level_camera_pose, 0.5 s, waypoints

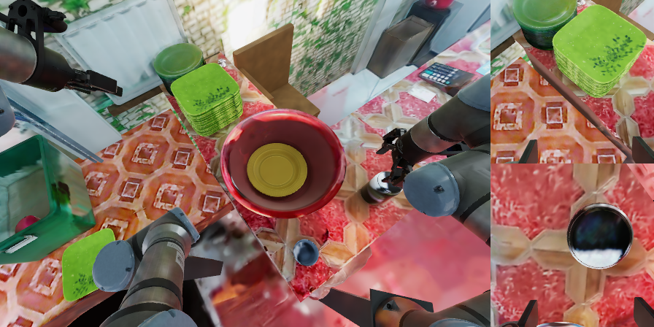R 349 582 267, -10 99 6, -11 5 -99, 87. L -379 327 388, 9 87 48, 98 1 -20, 87. Camera 962, -9 88 46, 99 10 0
R587645317490599506489505401087 L405582347509587548598501480087

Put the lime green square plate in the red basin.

R599647311492600503463500407087
